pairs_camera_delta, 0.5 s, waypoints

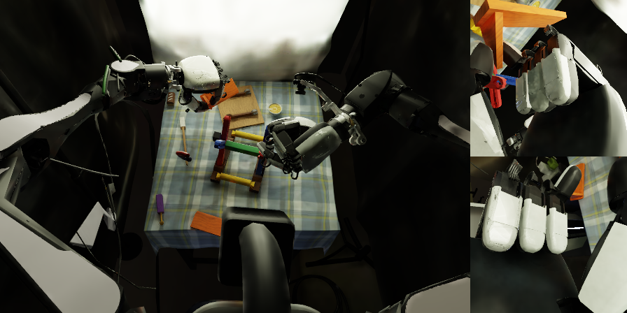R 69 -40 639, -48 12 87, 52 -76 40, 30, tips 45 100 68, 46 44 73, 24 75 6, 38 73 -9, 50 73 -26. L -69 -138 818, 40 72 57, 85 -52 6, 6, tips 39 -88 69, 39 -55 70, 23 -73 11, 38 -73 -4, 48 -73 -18. Camera 755, 1 -50 -86

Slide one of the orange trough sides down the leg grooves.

R: position x=+0 y=+0 z=+0 rotation rx=+0.0 ry=+0.0 rz=+0.1 grip=+5 thumb thumb_x=+0 thumb_y=-1 thumb_z=+0 index index_x=+0 index_y=+1 index_z=+0 | L: position x=+21 y=+12 z=-28 rotation rx=+9.2 ry=+3.2 rz=+17.9 grip=-6 thumb thumb_x=+0 thumb_y=+0 thumb_z=+0 index index_x=+0 index_y=+0 index_z=+0 middle middle_x=+0 middle_y=+0 middle_z=+0
